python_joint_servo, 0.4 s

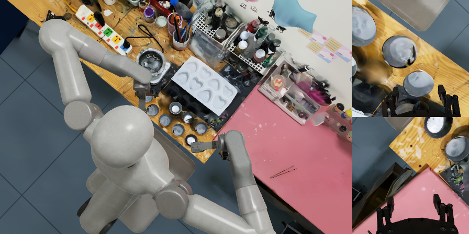R joints 121 71 -128 -128 4 4 77, 285 -238 139, 0 0 -100, 64 77 0, 70. L joints -108 53 130 -131 -3 20 -61, 252 186 64, 0 0 -100, -64 77 0, 70. Camera 62 -170 1487, 14 13 -98, 66 -75 0
right.servo_j([2.107, 1.240, -2.230, -2.239, 0.078, 0.074, 1.344])
right.gripper.move(0.070)
left.servo_j([-1.889, 0.933, 2.274, -2.286, -0.049, 0.357, -1.070])
left.gripper.move(0.070)

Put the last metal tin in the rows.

left.servo_j([-1.877, 0.938, 2.292, -2.268, -0.029, 0.348, -1.050])
